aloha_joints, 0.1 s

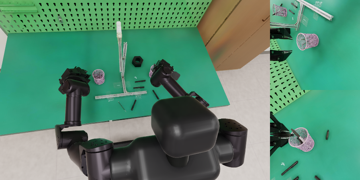R joints -37 -10 40 -73 -139 -68 -48, 611 -194 173, 52 -11 -85, -65 59 -47, 10. L joints -22 29 -9 -86 155 -40 66, 574 318 205, 49 -37 -79, 75 65 16, 29. Camera 7 184 1154, 40 -17 -90, -15 -98 11
[-0.379, 0.502, -0.154, -1.507, 2.714, -0.707, 1.145, 0.26, -0.643, -0.168, 0.693, -1.275, -2.420, -1.185, -0.830, 0.09]

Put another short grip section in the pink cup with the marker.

[-0.379, 0.502, -0.154, -1.507, 2.714, -0.707, 1.145, 0.26, -0.736, -0.012, 0.360, -1.050, -2.643, -1.168, -0.547, 0.00]
